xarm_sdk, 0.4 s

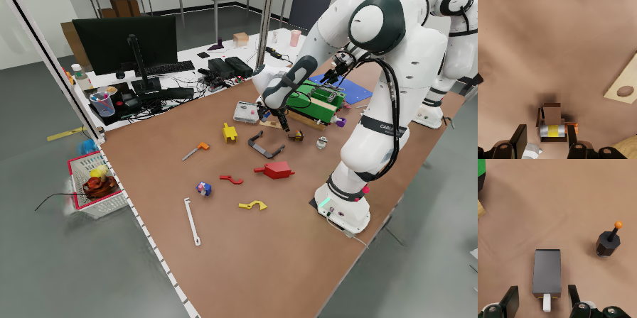R 566 -224 72, 42 48 -77, 75 -66 0, 53. L 398 384 83, -32 -42 -85, 80 -60 -1, 43. Camera -50 1170 752, 47 -48 -74, -66 -75 7
right.set_servo_cartesian([566.3, -223.7, 72.2, 179.6, -39.8, 49.2])
right.set_gripper_position(503)
left.set_servo_cartesian([398.3, 384.2, 82.8, -179.4, 32.3, 53.7])
left.set_gripper_position(413)

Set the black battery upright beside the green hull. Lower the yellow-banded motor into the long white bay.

right.set_servo_cartesian([583.9, -204.3, 33.5, 179.7, -39.7, 49.1])
right.set_gripper_position(507)
left.set_servo_cartesian([385.0, 363.9, 42.0, -180.1, 32.3, 54.0])
left.set_gripper_position(416)
